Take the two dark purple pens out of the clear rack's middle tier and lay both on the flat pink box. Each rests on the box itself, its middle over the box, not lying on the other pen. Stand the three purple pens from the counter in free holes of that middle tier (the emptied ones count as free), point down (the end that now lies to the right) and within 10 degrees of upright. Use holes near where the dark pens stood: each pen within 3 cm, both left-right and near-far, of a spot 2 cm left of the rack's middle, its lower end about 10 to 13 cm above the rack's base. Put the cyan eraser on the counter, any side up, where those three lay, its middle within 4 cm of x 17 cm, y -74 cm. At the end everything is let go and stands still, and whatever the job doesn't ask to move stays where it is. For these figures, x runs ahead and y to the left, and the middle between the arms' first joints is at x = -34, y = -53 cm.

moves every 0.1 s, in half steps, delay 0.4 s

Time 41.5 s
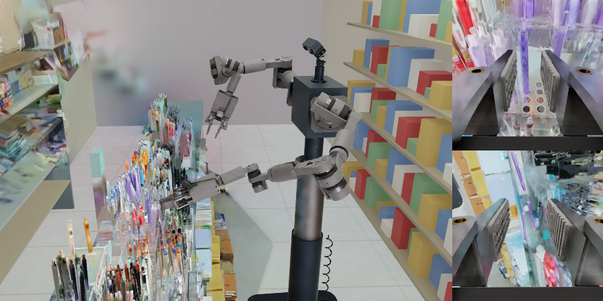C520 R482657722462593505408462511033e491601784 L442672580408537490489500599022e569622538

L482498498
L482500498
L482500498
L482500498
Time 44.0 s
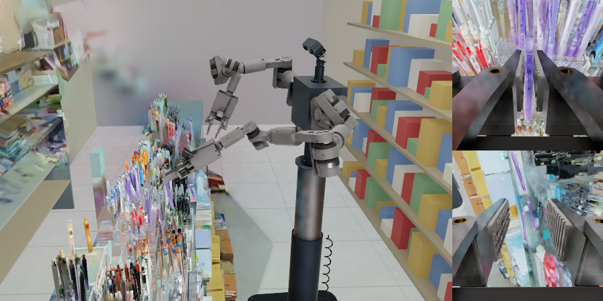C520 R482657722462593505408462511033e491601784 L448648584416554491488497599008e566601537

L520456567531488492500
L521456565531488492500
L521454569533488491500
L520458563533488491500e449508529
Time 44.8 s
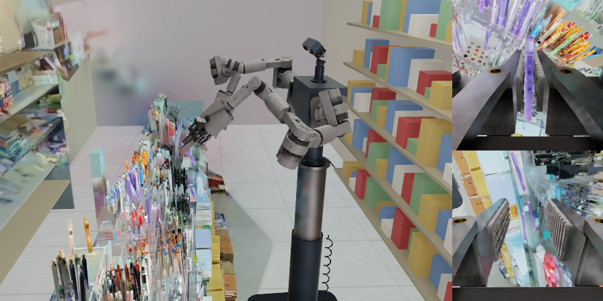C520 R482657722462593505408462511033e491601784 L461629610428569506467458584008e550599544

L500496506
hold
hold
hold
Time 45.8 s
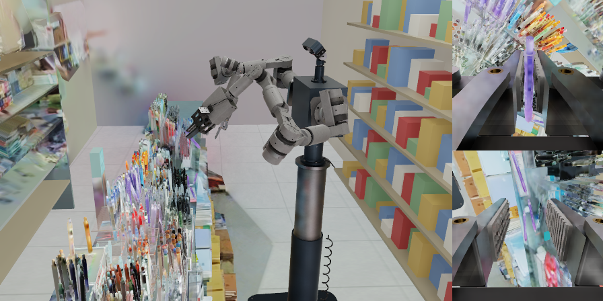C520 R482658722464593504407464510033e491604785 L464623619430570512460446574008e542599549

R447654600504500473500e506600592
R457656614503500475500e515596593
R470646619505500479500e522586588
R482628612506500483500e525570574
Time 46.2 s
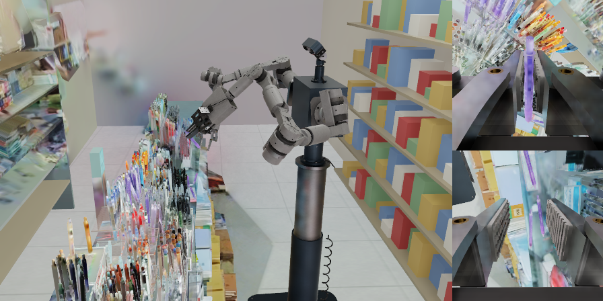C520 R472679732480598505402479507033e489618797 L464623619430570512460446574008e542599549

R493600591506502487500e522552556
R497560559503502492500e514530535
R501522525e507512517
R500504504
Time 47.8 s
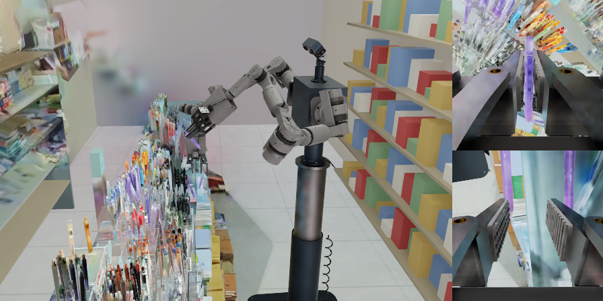C520 R462720765501600510400500506033e494643821 L464623620430570513460446574007e542600549

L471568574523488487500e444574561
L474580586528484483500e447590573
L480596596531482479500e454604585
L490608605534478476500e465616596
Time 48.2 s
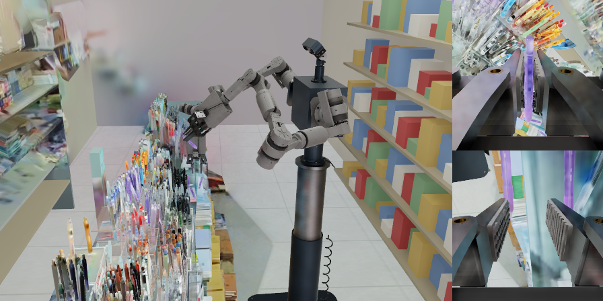C520 R462720765501600510400500506033e494643821 L460629627432571516454441567007e535607555

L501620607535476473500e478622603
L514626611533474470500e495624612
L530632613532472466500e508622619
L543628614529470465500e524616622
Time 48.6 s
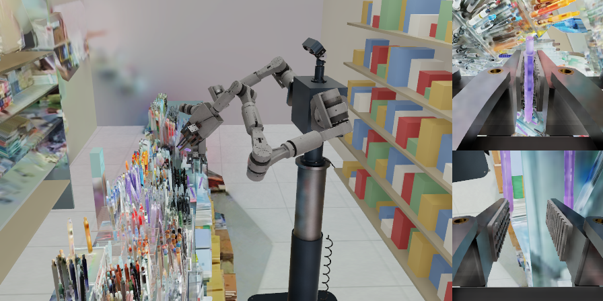C520 R462720765501600510400500506033e494643821 L454646644438575522438436546007e525626571

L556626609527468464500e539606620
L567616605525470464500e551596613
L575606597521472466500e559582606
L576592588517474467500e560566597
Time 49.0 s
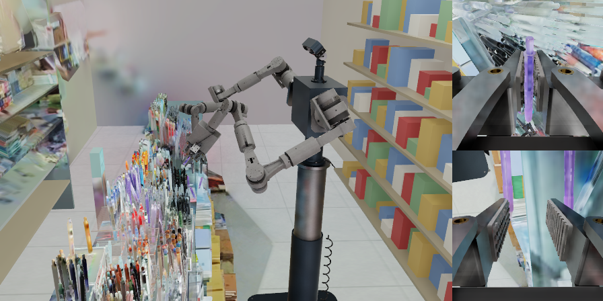C520 R462720765501600510400500506033e494643821 L457671667450582529418444515007e525651593

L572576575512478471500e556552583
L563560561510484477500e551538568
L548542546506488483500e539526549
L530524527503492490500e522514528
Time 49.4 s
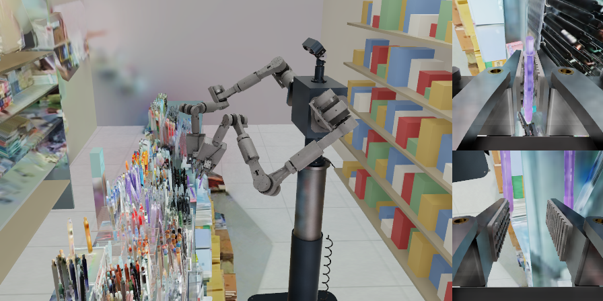C520 R462720765501600510400500506033e494643821 L470694687464587533407466487007e534669616

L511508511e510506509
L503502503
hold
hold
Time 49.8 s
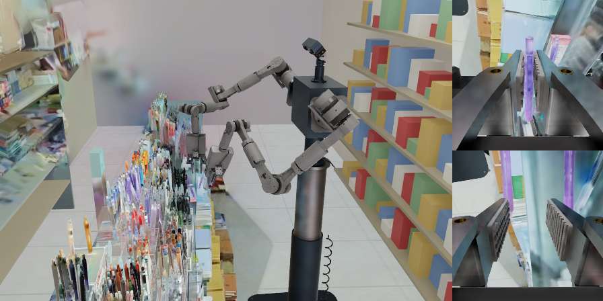C520 R462720765501600510400500506033e494643821 L481706698473590534405482474007e543677629

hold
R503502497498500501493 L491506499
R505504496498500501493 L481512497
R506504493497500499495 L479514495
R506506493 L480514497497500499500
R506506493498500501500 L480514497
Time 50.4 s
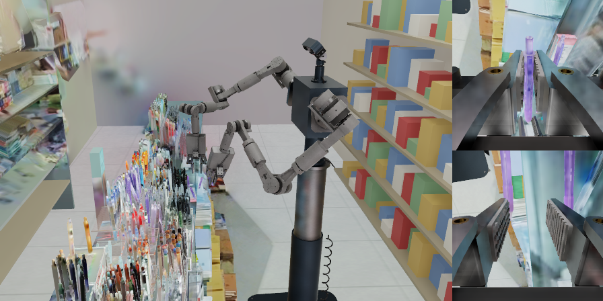C520 R462720764500600509400500506033e494643821 L482706699474590535405483473007e544677630

R504506494 L478512498
R504506494496500501500 L479512495497500499500
R506506493 L479512495
R506506493497500499500 L478512498
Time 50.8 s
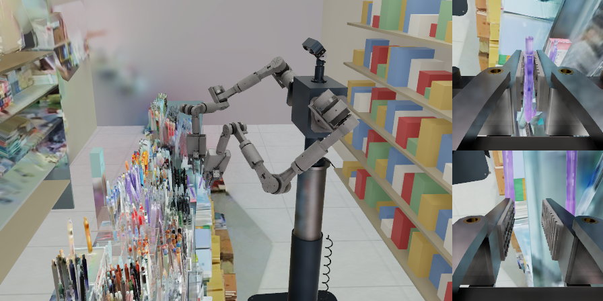C520 R463721763500600508400500506025e495643822 L478710698474591533405483473007e543676630

R506504493 L480514497
R506504493497502499500 L480514497497500499500
R506506493 L479514495
R506506493496500501500 L478512498
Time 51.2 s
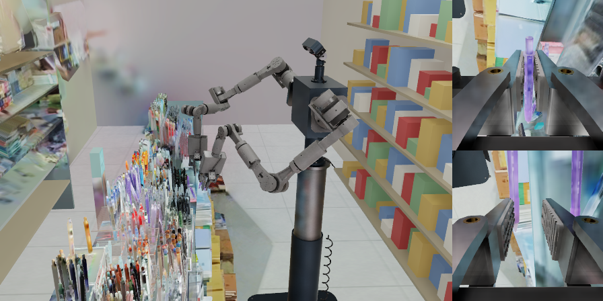C520 R464723762500600506400499506025e495645822 L473712697474591532405483474008e541675629

R506506493 L480512497497500499500
R505506496 L480512497
R504504494497500499500 L478512498
R505506491 L479514495498500501500
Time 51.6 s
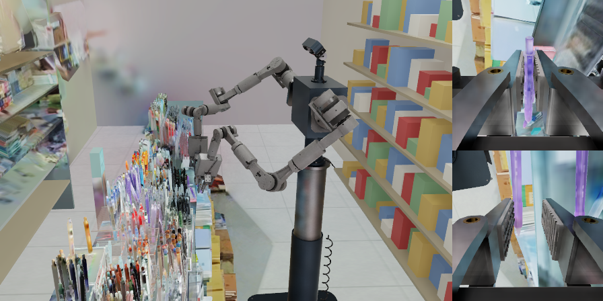C520 R465724761500600504400500506025e496646823 L469715697475592531405483474008e539673629

R506506493498502501500 L479512495
R504510494 L482516498e484488491
R503514497498500501500 L485520500497500499500e486488491
R504518499 L490522495
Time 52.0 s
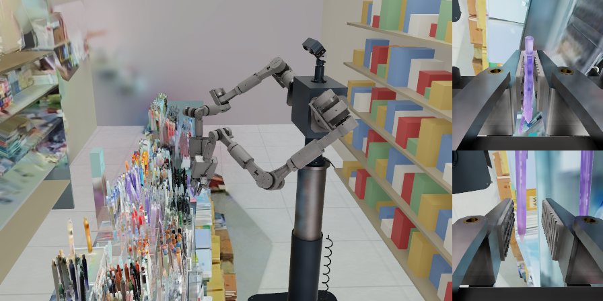C520 R466725759500600502400500506025e497647823 L464718696475592530405483474008e537672630

R503520501 L495520498
R500518500 L498518501
R500516500 L500516500
R500508500 L500510500
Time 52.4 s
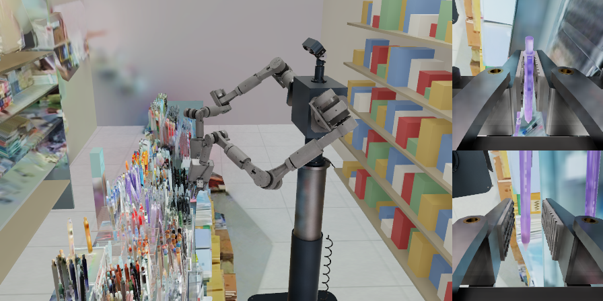C520 R467727758500600500400500507025e498648823 L461722696475592529405483474008e535670629

hold
R500500500500500500475 L500500500500502500510
R502500499500500500475 L500500500500500500510
R500500500500500500485 L500500500500500500508
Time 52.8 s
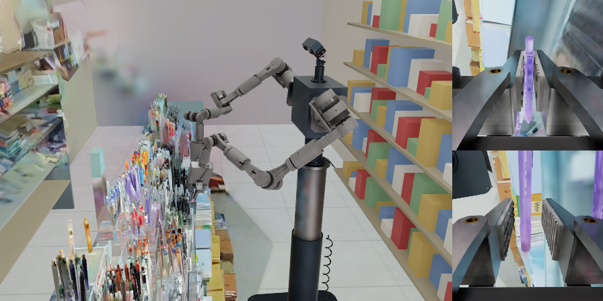C520 R467730758500600500400500507025e498650823 L460725696476592529405483474008e535670629

R499494498
R501502502
R501498502500500500495
R501500502500500500495
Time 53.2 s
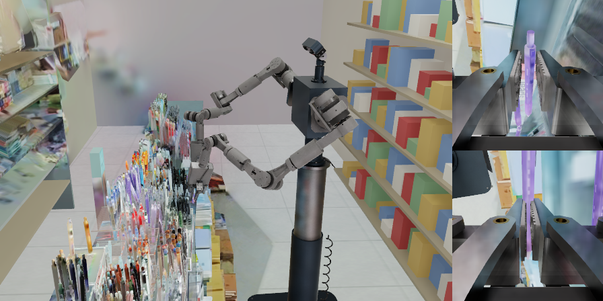C520 R467729757499600500400499506003e498650823 L461725696476593529405484474014e535670629

hold
R501482502 L501484497
R501462502 L502466495
R500450485501500502500 L504452494503504503513
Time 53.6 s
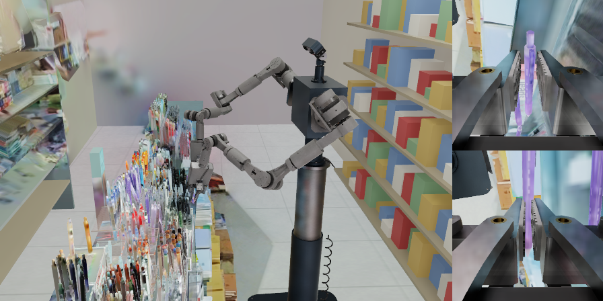C520 R467729757499600499400499506005e498650823 L461725696476593529405483475014e535670629

R501444470500502506500 L507446495506508504513
R502438445501502513500 L512438491509512507510e495496461
R506436427500500517500 L516430492511518511500e496498452
R510434416501500519500 L518430486511520511500
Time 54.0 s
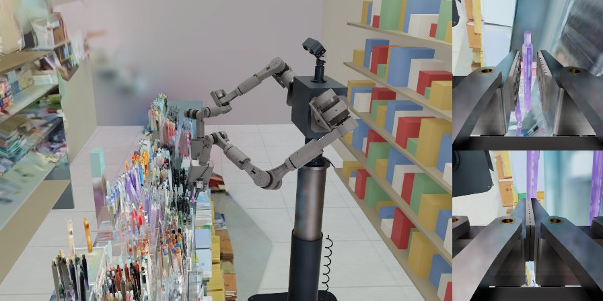C520 R468725758500600501400499507000e497648823 L461721695476593529405483476016e534670627

R509434419501500519500 L520430490511520511500
R510432416500500517500 L517428489511518511500
R508432417500502517500 L520428490513518510500
R510432416501500519500 L520428490513520510500
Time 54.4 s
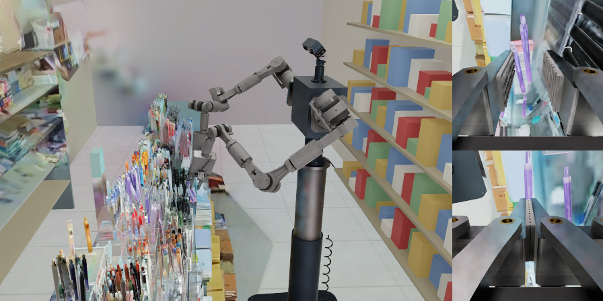C520 R468712746490600501401490509000e495643814 L464707694474589538404478485026e533669620

R511432418501500519500 L519428488513520510500
R510434421500500517500 L517430489511518511500e492484462
R509438424500500515500 L516432492511516511500e491484465
R508452443501500513500 L512450493507514508500
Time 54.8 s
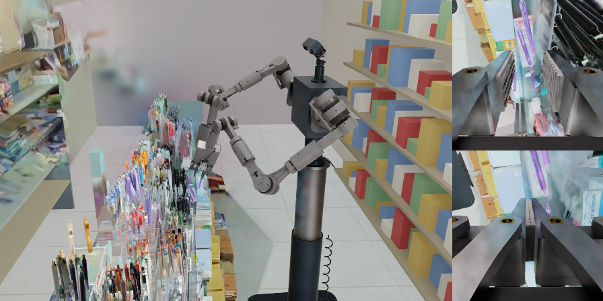C520 R470698729477597503403477510000e494637797 L468692692474583550404472498026e533668613

R507466458501500508500 L509464494506510504500
R505482479 L505482496
R502494493 L499494498
hold
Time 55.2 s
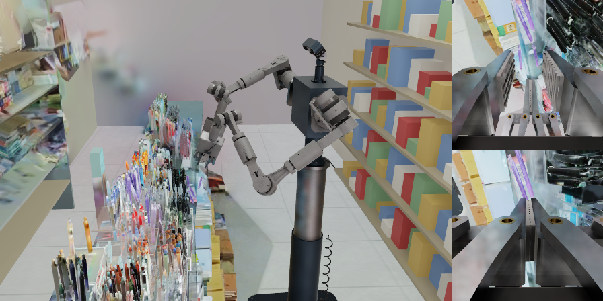C520 R472685714466594503407465510000e496629781 L473678690476577559407465508026e532665607

hold
hold
hold
R500500500500500500534
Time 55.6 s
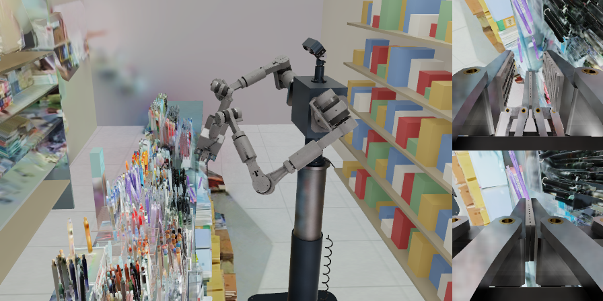C520 R472682710463593504408463510000e498626776 L473675690477575562408463510026e531664605

R500500500500500500534
R500500500500500500530
R500500500500500500510
hold
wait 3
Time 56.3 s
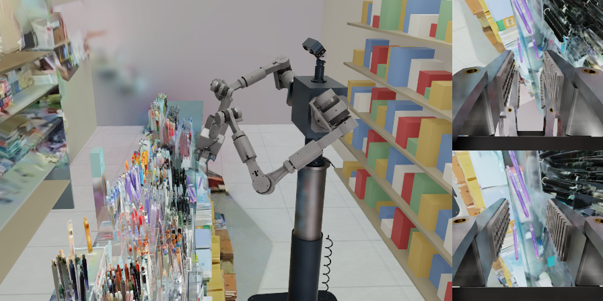C520 R472682710463593504408463510034e498626777 L473675690477575562408463510026e531664605

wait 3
R494520517500500496500e495512519
R479566566501498480500e480538568
R466620627501496465500e471568629
R466650677500498457500e478582674
R482648694496500458500e496576686
R494618676496502467500e511558665
R502574620499502481500e514534606
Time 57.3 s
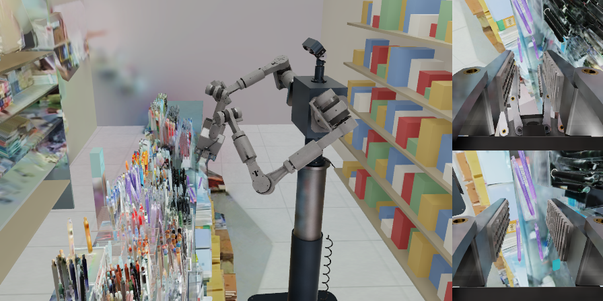C520 R470691718472596503404472508034e496631786 L473675690477575562408463510026e531664605

R502530549500502494500e508512542
R500506511
hold
hold
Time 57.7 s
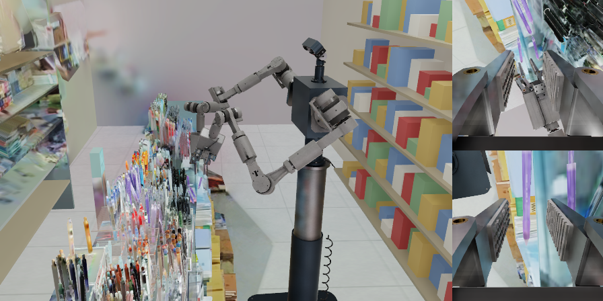C520 R467718754498600502400498507034e495644818 L473675690477575562408463510026e531664605

hold
R500502500500500500493
R499504498500500500493
R499504498500500500495
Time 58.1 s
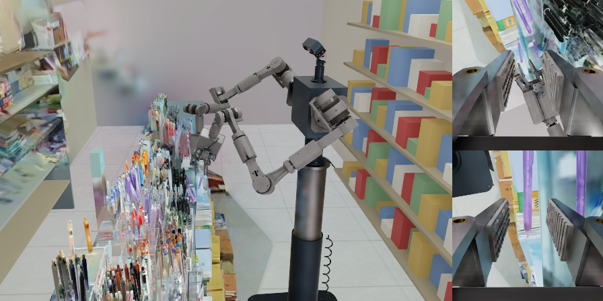C520 R467720758500600501400500507034e496645823 L473675690477575562408463510026e531664605

R500504500
R500504500
R500506500
R502506499
R502506499
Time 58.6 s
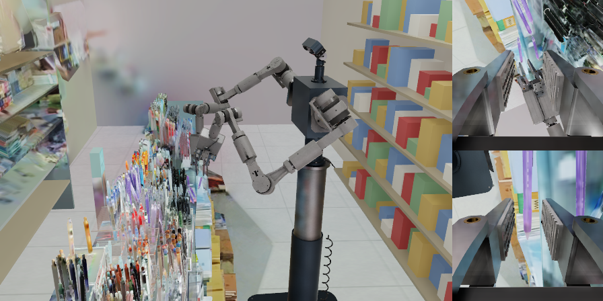C520 R467720757500600501400500507025e496645823 L473675690477575562408463510026e531664605

R500506500
R500506500
R500504500
R500504500
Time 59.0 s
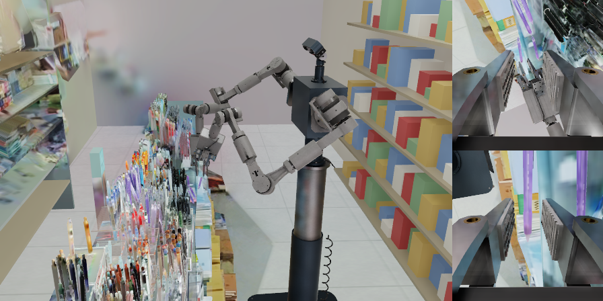C520 R467721757500600500400500507025e496646823 L473675690477575562408463510026e531664605

R500506500
R500506500
R500506500
R500506500
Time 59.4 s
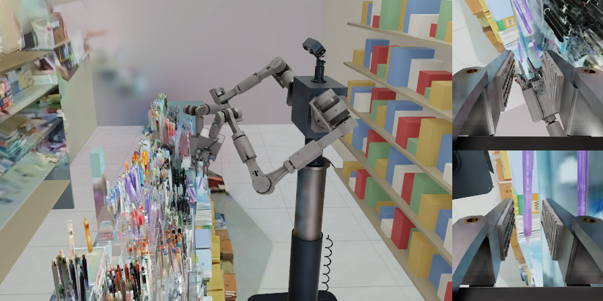C520 R467722756500600500400500508025e496646823 L473675690477575562408463510026e531664605

R502506499
R501504497
R500504500
R500506500
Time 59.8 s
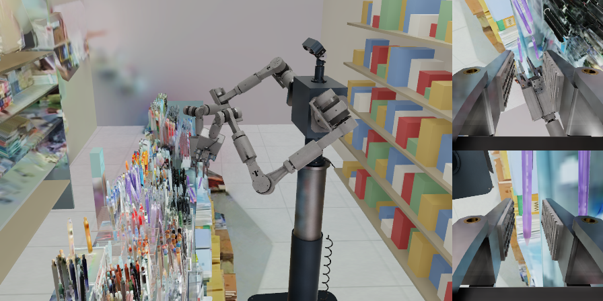C520 R467723756500600500400500508025e496646822 L473675690477575562408463510026e531664605

R500506500
R500506500
R499504498
R499504498
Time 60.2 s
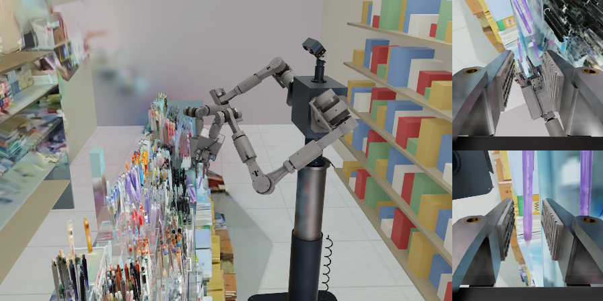C520 R467724756500600500400500508025e497647822 L473675690477575562408463510026e531664605

R502506499
R500506500
R500506500
R500504500
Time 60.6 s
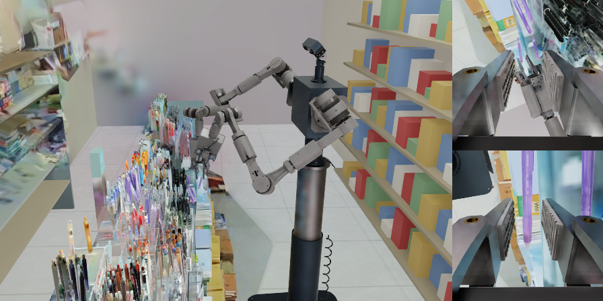C520 R467725756500600500400500508025e497647822 L473675690477575562408463510026e531664605

R502506499
R500504500
R500504500
R500504500
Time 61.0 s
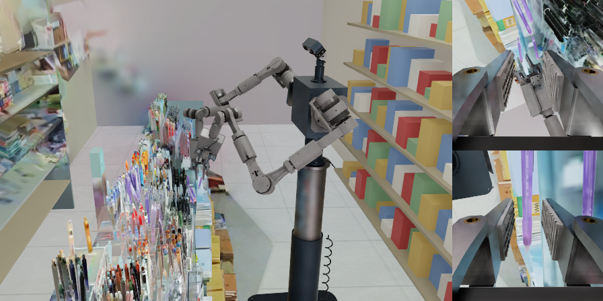C520 R467726756500600500400500508025e497648822 L473675690477575562408463510026e531664605

R500506500
R500506500
R503506501
R500504500
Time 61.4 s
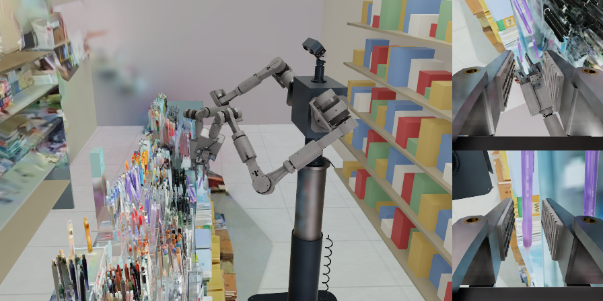C520 R467726756500600500400500508025e497648822 L473675690477575562408463510026e531664605

R500506500
R500506500
hold
R501504502
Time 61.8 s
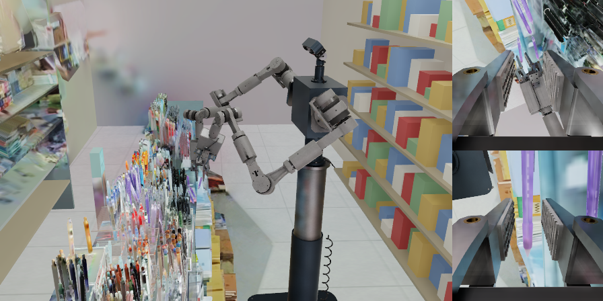C520 R467728756500600500400500508025e497648822 L473675690477575562408463510026e531664605

R500506500
R500504500
R500504500
R500506500
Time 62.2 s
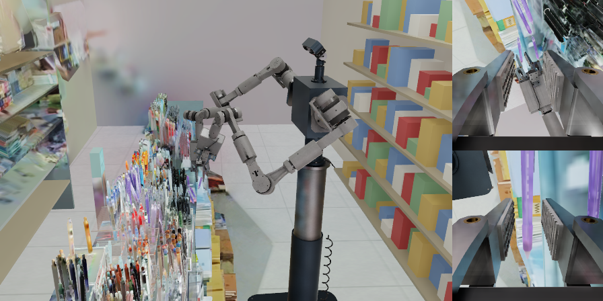C520 R467728756500600500400500508025e498649822 L473675690477575562408463510026e531664605

R500506500
R503504501
hold
hold
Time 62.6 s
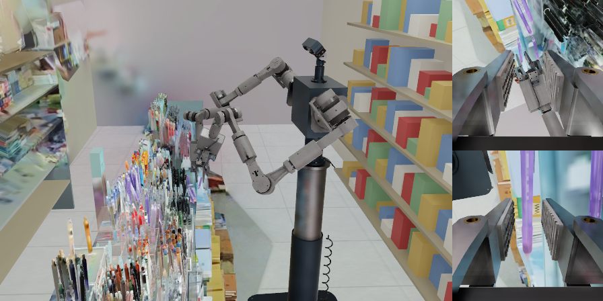C520 R467729756500600500400500508025e498649821 L473675690477575562408463510026e531664605

hold
hold
R498502501
R500504500
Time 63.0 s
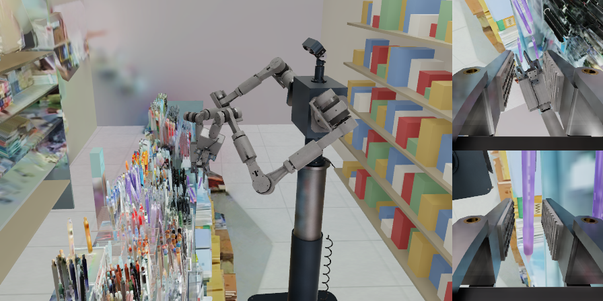C520 R467730756500600500400500507025e498650821 L473675690477575562408463510026e531664605

R500504500
R500506500
R500500500
R500500500
R500500500
R501498502
R501498502
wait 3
R500498500
R500494500
R500496500500500500475
R500500500500500500475
R500500500500500500485
hold
R501500502
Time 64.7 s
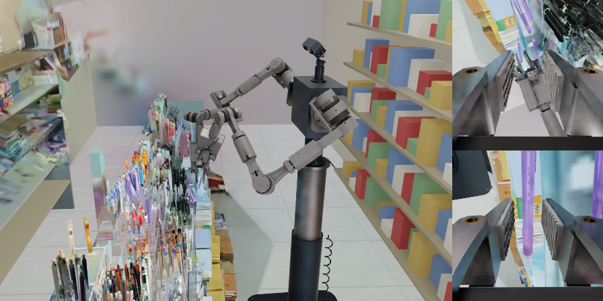C520 R467730756499600500400499507020e498650822 L473675690477575562408463510026e531664605

R500500500500500500495
R500500500500500500495
R501500502500500500495
hold
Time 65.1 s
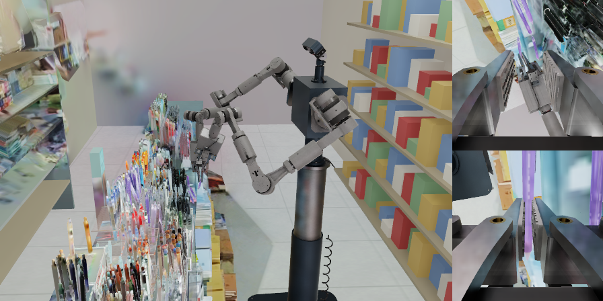C520 R467729756500600500400500508006e498649822 L473675690477575562408463510026e531664605

hold
hold
hold
R500502500500500500514
R500502500500500500510
R501500502500500500509
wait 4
